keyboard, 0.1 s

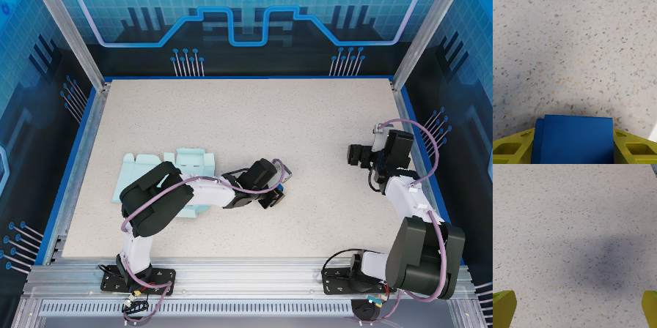R 371 822 518, 5 65 76, 100 0 -7, 89. L 86 924 442, 54 74 39, 59 0 -81, 41. Camera 940, 0 87 50, 100 0 0

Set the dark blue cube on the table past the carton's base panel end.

L> x41
